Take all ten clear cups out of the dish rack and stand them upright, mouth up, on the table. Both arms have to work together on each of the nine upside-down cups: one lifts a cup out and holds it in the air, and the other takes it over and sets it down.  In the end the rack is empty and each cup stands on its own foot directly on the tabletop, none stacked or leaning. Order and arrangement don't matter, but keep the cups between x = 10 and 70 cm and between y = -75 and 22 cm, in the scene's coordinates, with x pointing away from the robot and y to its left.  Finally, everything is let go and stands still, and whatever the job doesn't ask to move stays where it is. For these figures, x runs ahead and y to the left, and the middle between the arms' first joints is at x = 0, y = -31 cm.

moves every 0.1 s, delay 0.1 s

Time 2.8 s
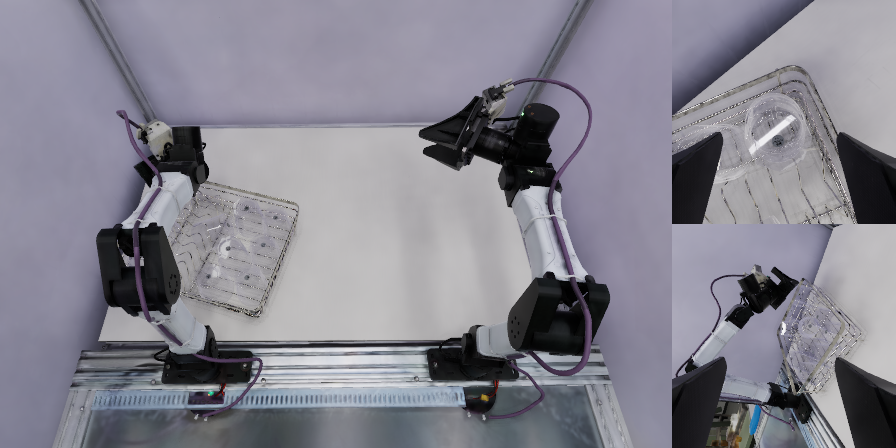C559 R542648388416507553527591532090 L392699402431552550563509577091

L500502501499500500500
L499505501
L497517501495500500500
L495528501492499500500
L493538500489499499500
L491542498488498499500
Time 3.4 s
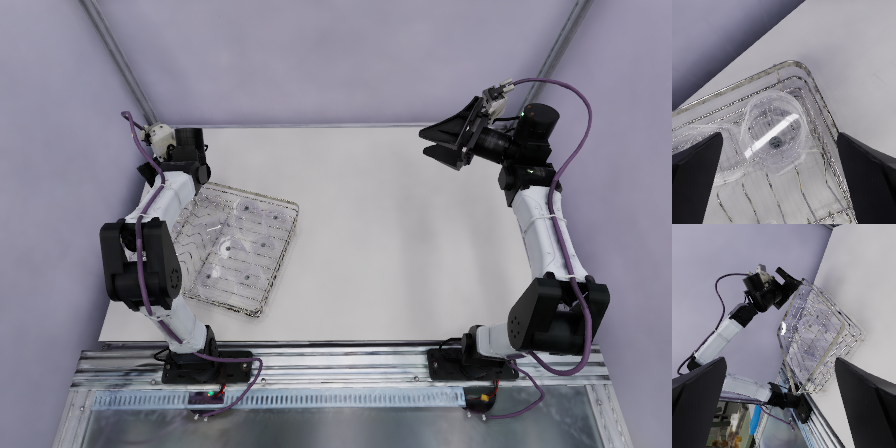C559 R542648388416507553527591532090 L392706403431556546563514577091

L492530497492498499500
L495517498495499499500
L497505499
L498501499
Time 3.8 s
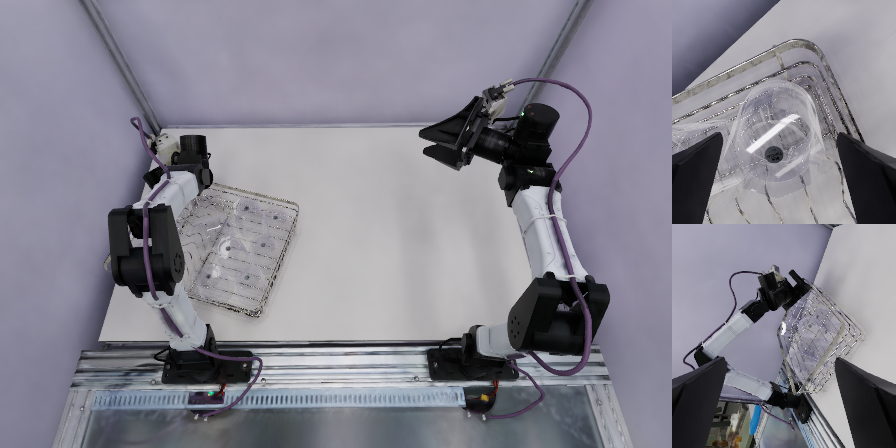C559 R542648388416507553527591532090 L390714402430559541561519577091

hold
hold
L499500499500500500460
L499500499500500500460
L499500499500500500460
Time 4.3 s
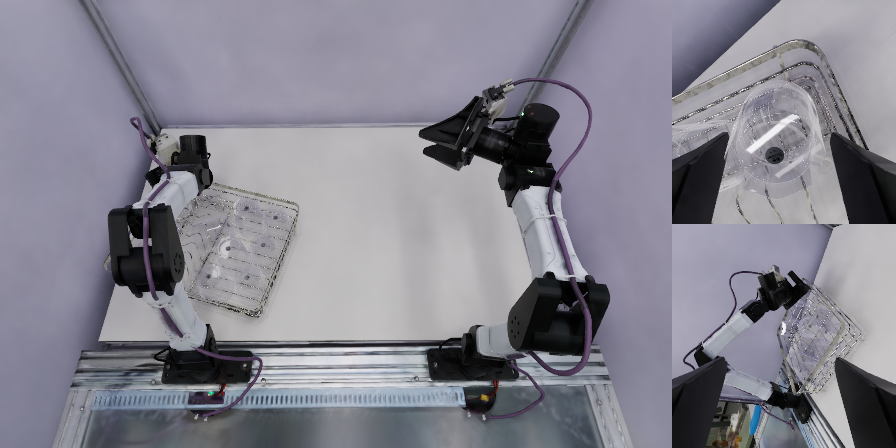C559 R542648388416507553527591532090 L390714402430559541561520577073

L500501499500500499460
L500501499500500499460
L500501500500500499460
L500501500
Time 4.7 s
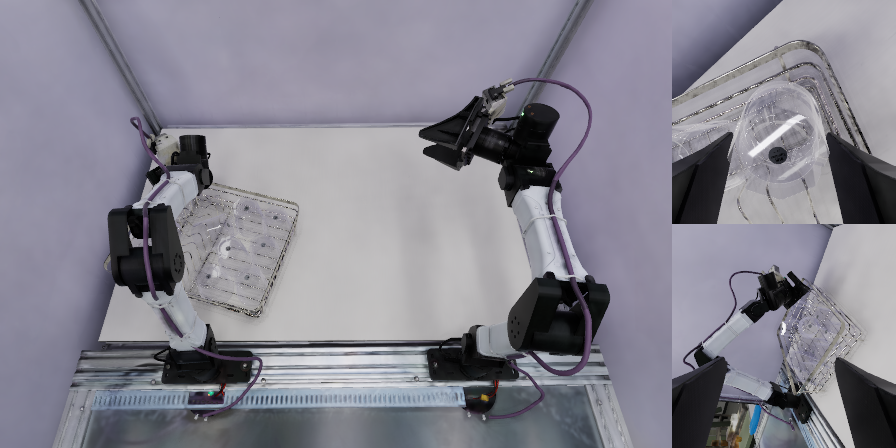C559 R542648388416507553527591532090 L390714402430559541561520577073

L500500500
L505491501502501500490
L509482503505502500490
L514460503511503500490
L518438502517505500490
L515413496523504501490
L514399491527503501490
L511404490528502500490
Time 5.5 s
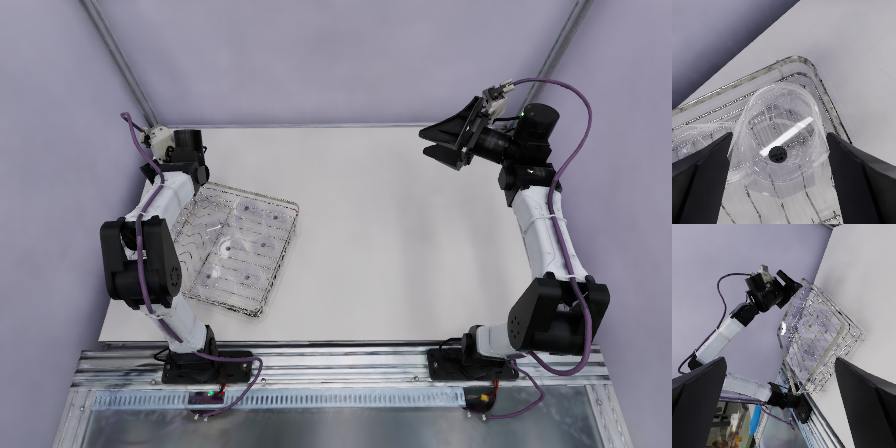C559 R542648388416507553527591532090 L392700402432554549563510577073

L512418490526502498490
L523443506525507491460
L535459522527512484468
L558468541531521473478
